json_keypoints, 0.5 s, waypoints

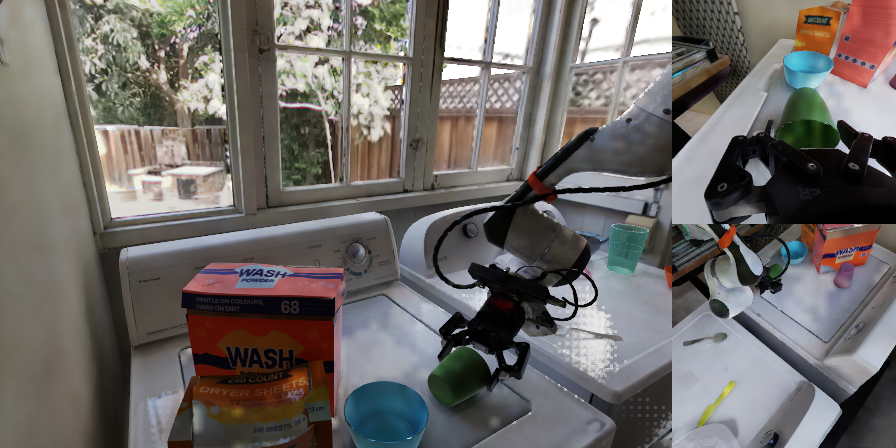R 424 39 34, -29 84 -47, 95 33 0, 85. Camera 34 437 465, 88 -36 -30, -38 -93 1
{"arm": {"points": [458.7, -61.5, 89.9, 374.7, 21.8, 33.9, 473.6, 56.0, 34.1]}}

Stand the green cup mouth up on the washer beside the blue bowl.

{"arm": {"points": [458.7, -61.5, 89.9, 397.6, 29.8, 33.9, 450.6, 48.1, 34.0]}}
